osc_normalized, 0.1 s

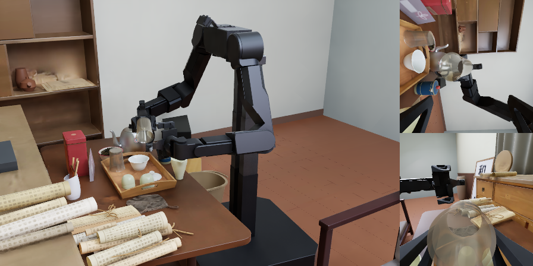R 477 -40 234, 21 97 12, 98 -21 -4, 63. L 463 152 260, 26 -97 2, -2 1 100, 97. Base. Camera 847 1666 838, -33 -88 -34, -94 35 0

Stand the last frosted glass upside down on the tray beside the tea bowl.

[0.040, 0.002, 0.015, -0.038, -0.007, -0.004, 0.01, -0.034, 0.069, -0.026, 0.027, 0.022, -0.004, -0.95, 0.000, 0.000, 0.000]
